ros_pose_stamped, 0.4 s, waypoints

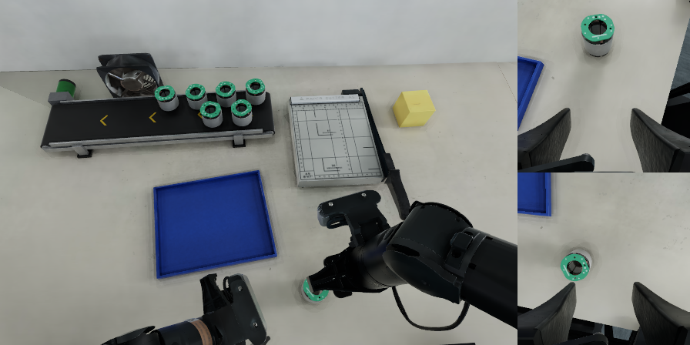R 171 -136 92, 8 2 -100, 23 -97 0, 53. L 110 16 28, 20 -54 -82, -93 -36 1, 57. Camera 89 9 589, 46 -2 -89, -4 -100 0
right_pose: {position: {x: 0.1710, y: -0.1361, z: 0.0924}, orientation: {x: -0.993, y: -0.115, z: -0.040, w: 0.007}}
right_gripper: {position: 0.0528}
left_pose: {position: {x: 0.1102, y: 0.0164, z: 0.0278}, orientation: {x: 0.786, y: -0.539, z: 0.248, w: 0.173}}
left_gripper: {position: 0.0571}

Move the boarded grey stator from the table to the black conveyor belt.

right_pose: {position: {x: 0.1721, y: -0.1956, z: 0.1013}, orientation: {x: -0.989, y: -0.136, z: -0.046, w: 0.014}}
right_gripper: {position: 0.0530}
left_pose: {position: {x: 0.1265, y: -0.0210, z: 0.0287}, orientation: {x: 0.789, y: -0.536, z: 0.246, w: 0.174}}
left_gripper: {position: 0.0577}
